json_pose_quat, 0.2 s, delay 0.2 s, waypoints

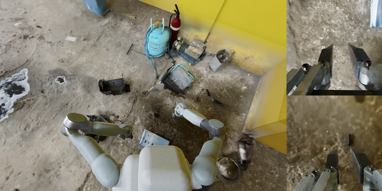R 477 -240 38, 1 3 -100, 7 -100 -2, 21. L 258 197 173, 0 1 -100, -44 -90 -1, 23. Camera 53 53 1548, 40 2 -92, 2 -100 -1
{"right": {"position": [0.477, -0.240, 0.038], "rotation": [0.013, -0.999, -0.035, -0.005], "gripper": 0.021}, "left": {"position": [0.258, 0.197, 0.173], "rotation": [0.003, -0.975, 0.224, 0.001], "gripper": 0.023}}

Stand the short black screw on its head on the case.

{"right": {"position": [0.485, -0.250, 0.039], "rotation": [0.003, -1.000, -0.031, -0.004], "gripper": 0.022}, "left": {"position": [0.257, 0.198, 0.173], "rotation": [0.003, -0.974, 0.225, 0.004]}}
